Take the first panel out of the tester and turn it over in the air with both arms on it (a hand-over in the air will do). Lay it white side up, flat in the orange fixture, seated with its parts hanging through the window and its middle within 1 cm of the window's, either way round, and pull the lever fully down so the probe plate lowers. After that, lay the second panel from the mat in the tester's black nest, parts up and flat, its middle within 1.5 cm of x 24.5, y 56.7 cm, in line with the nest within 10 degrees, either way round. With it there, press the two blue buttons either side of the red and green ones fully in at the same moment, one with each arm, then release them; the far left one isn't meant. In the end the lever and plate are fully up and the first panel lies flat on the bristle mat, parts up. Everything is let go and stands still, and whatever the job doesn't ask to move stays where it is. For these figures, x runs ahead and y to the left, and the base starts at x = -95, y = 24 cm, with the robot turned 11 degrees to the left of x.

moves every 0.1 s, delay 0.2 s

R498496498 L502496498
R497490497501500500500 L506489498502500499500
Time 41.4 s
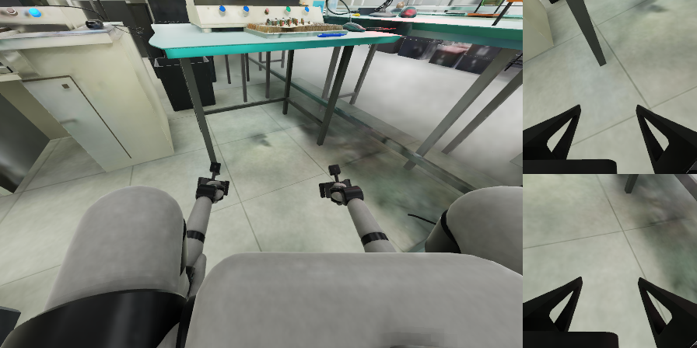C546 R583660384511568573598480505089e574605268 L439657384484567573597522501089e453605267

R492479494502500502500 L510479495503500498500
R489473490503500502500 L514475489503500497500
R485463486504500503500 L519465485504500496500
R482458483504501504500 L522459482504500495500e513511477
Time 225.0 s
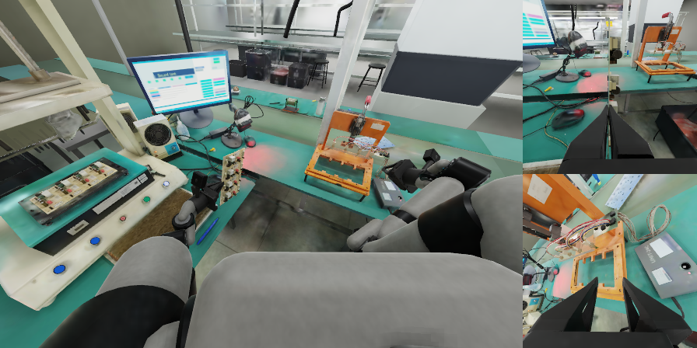C546 R619614365496559580571558460039e559599282 L460618355550516585586500449002e466610228

L475504491491495484498
L475506491490494484498
L474505492491494484498
L475503493492494484498
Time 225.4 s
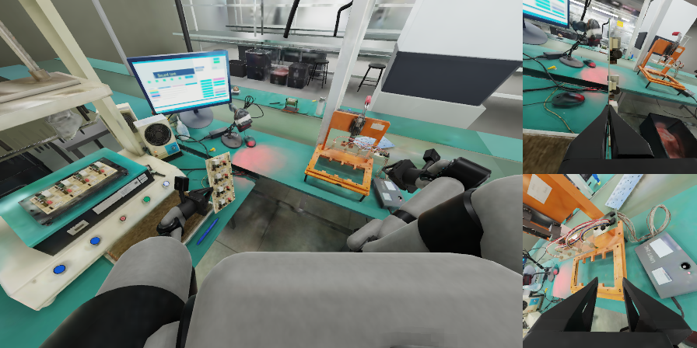C546 R619614365496560580571558460039e559599282 L450622351548519586587473458002e467610228

L475503494492494484498
L476504494492494484498
L476504494492494483498
L477504494493494483498
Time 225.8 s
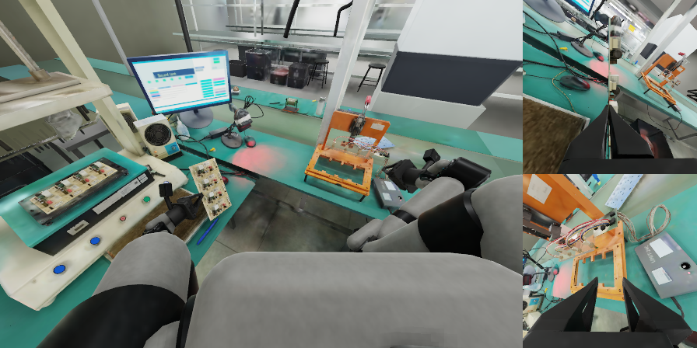C546 R619614365496560580571558460039e559599282 L440626347544521587581449471002e468611232

L476504495493494484498e492498513
L476504495493494484498e491498514
L475505494492494484498
L474504494493493484498
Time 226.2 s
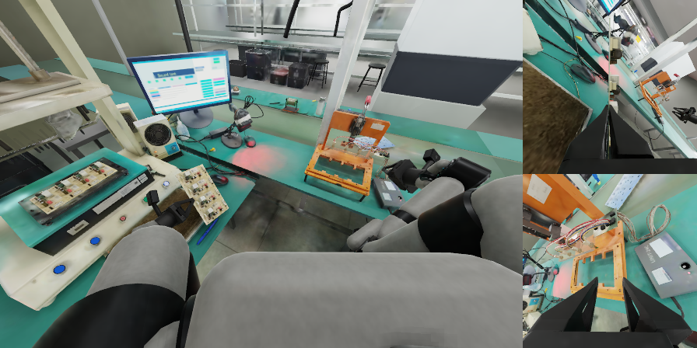C546 R619614365496560580571558460039e559599282 L432631344542521588568428485002e467611237

L476504495493493484498
L475505495493493484498
L476505496493494484498
L477505496494494485498
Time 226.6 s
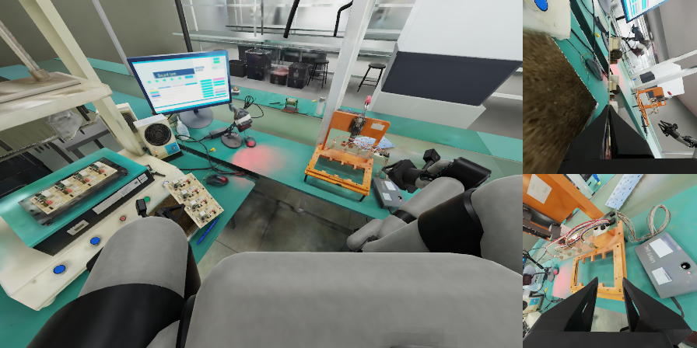C546 R619614365496560580571558460039e559599282 L422635341540524589550413501002e463610244

L478502497495494487498
Re504500496 L483499498497495490498
Re504500496 L486498499498496492498
L488499498498497493498
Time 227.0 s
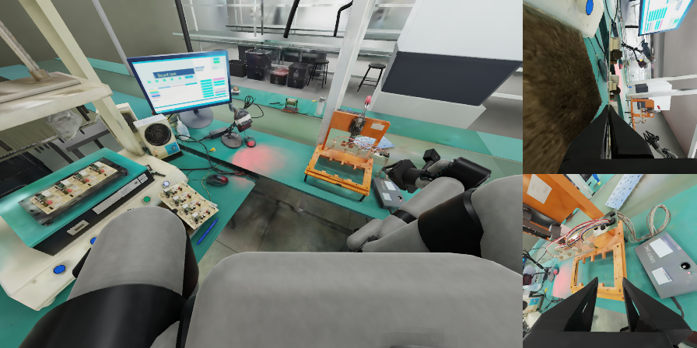C546 R619613365496559580571558460039e559599282 L415640338537525589530406513002e459609251

L488498498498497494498e489495503
L489498498498497495498e490495501
L489498498498498496498
L492496499
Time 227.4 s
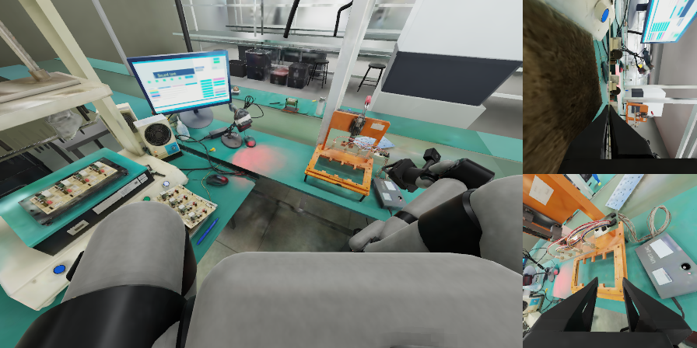C546 R619613365496559580571558460039e560599281 L412641338537524590521404518002e457607254

L492495500500498498498
L491497499500497496498
L492497499500498496498
L495497499
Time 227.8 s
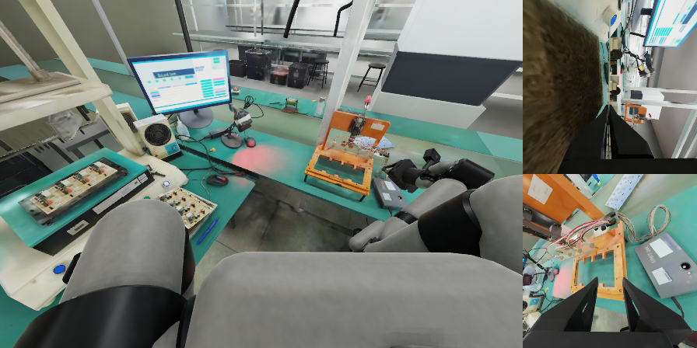C546 R619613365496560580571558460039e560599281 L409642337536526590515404521002e454606255

L496494500
L496493501
L497494500
L497495500
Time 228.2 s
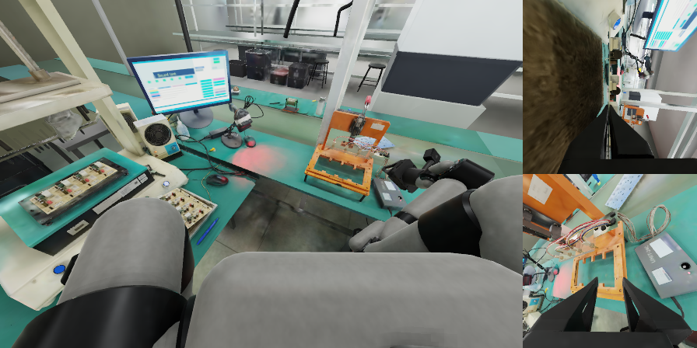C546 R619613365496560580571558460039e560599281 L409643337536526590512403522002e453606256

L497495500
L497495500
L497495500
L497495500
L498495500
L498497500
L499498500
L499498500
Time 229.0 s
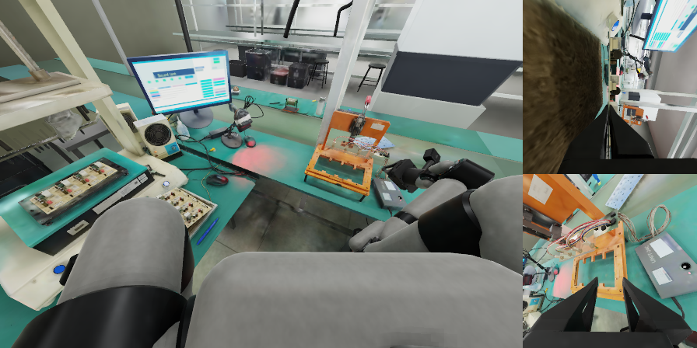C546 R619613365496559580571558460039e560599281 L408642337536525590512403522002e453606256

L499498500
L499498501
L500498500
L500498500
hold
L498502501499499501498
L497505501
L495510502497498502498
L494516502496498502498
L496514502494498502514
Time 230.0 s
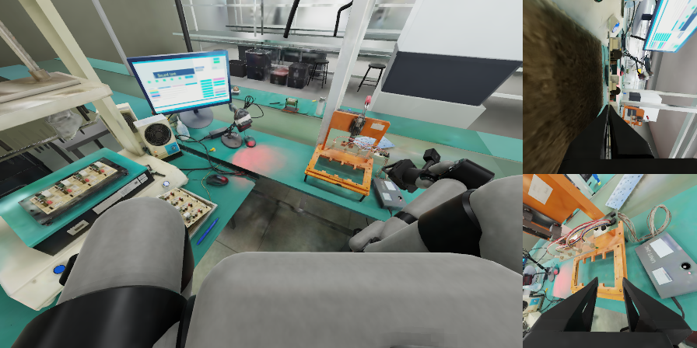C546 R619613365496559580571558460039e560599281 L407643337535526590513403523002e453606257

L499513501492499502500
L500510502488499502505e503497511
L500509501484499502495e504495517
L500507500484499503500
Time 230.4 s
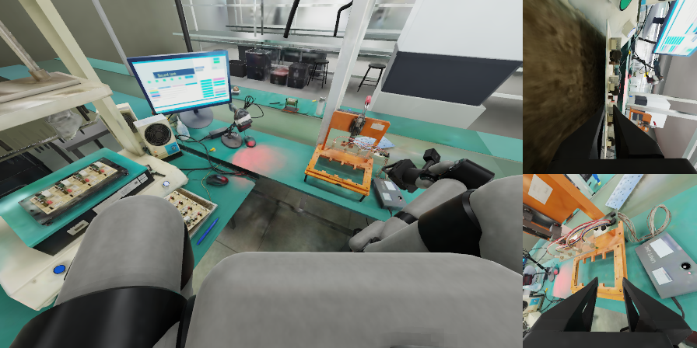C546 R619613365496559580571558460039e560599281 L405649337532533589514406530013e453605258

L500506501486499503505
L500505498490500502508
L498502495494500502506
L496500489496500501500
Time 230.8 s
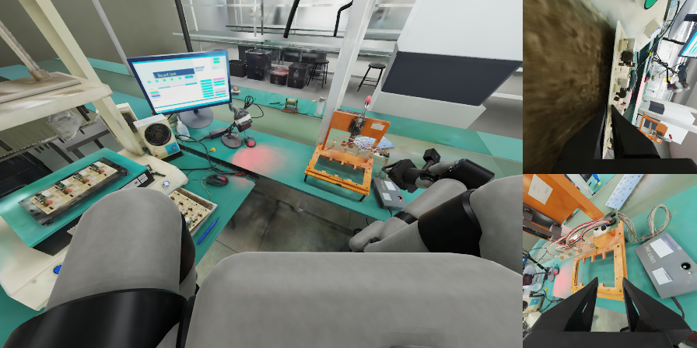C546 R619613365496559580571558460039e560599281 L405653336529554579518416551008e454604265

L494498486
L491490481499501501511
L492484479499501501511
L493477473500504505524
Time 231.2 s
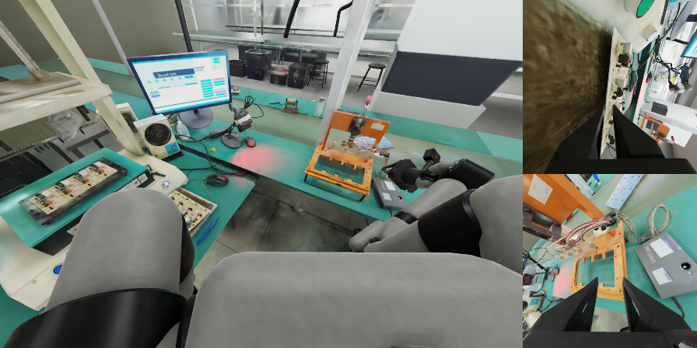C546 R619613365496559580571558460039e560599281 L403649334528556578519417553015e453604263

L495474471503507509518
L496479473503507510519
L498486478502506507510
L500494488500503503506
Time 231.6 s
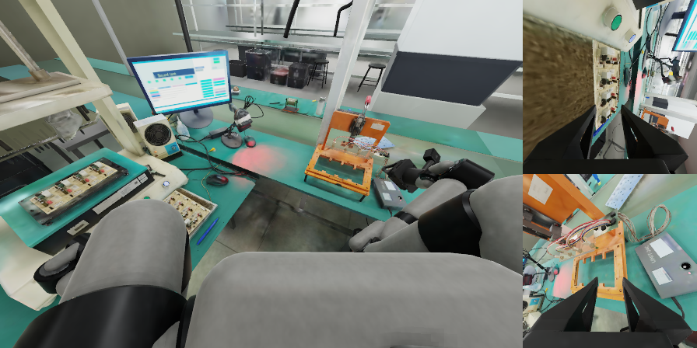C546 R619613365496559580571558460039e560599281 L399639326527555579529417548041e449605253

L500499493
L501502497
L501502498
L501502497
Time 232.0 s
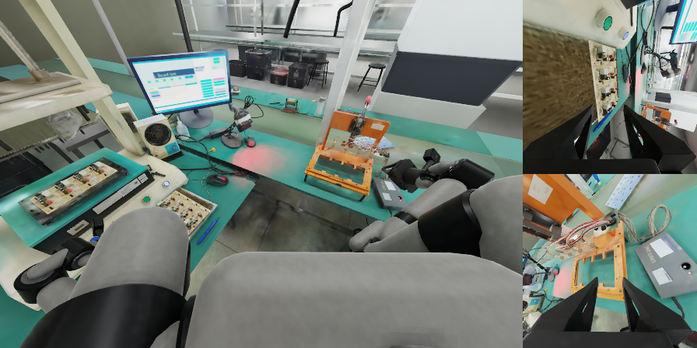C546 R619613365496559580571558460039e560599281 L399636322528554579534417545048e448605246

L501503497
L501503497
L501503498
L500502498
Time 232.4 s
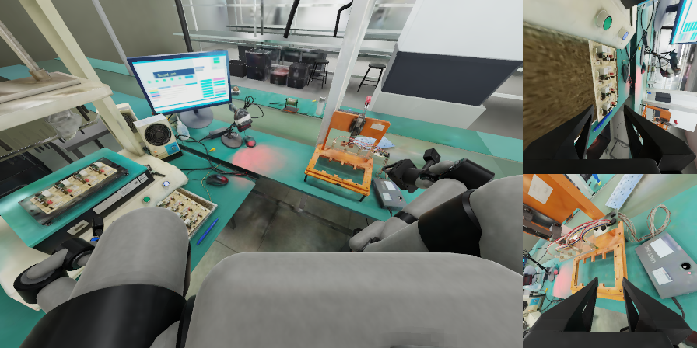C546 R619613365496559580571558460039e560599281 L399636322528554579534417545048e448605246

L500502498
L500502498
L500502498
L500502498
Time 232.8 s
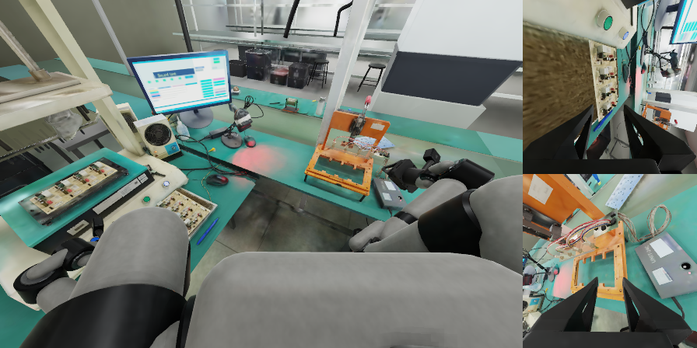C546 R619613365496559580571558460039e560599281 L399636322528554579534417545048e448605246

L500502498
L500501498
hold
hold
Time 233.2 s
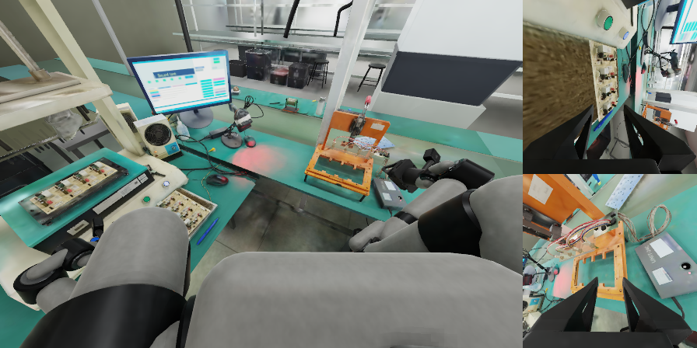C546 R619613365496559580571558460039e560599281 L399636322528555579534417545048e447605246

hold
hold
hold
hold
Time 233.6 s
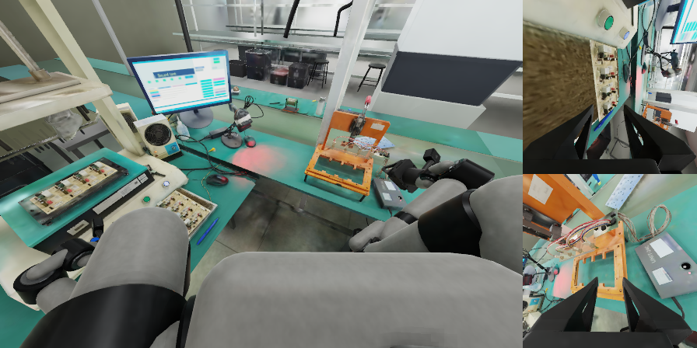C546 R619613365496559580571558460039e560599281 L399636322528555579534418545048e447605246

done
